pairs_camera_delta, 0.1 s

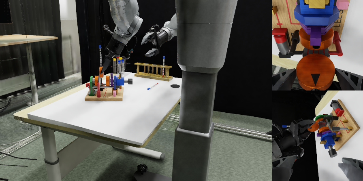R 50 -219 1204, -68 56 -47, 26 79 56, 65. L -159 -96 1072, -51 82 27, 3 33 -94, 52. Camera 389, 0 -95 -32

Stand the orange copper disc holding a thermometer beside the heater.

R: position x=+0 y=+0 z=+0 grip=+1 | L: position x=+1 y=+4 z=+2 rotation rx=-0.2 ry=+0.3 rz=+0.0 grip=-41
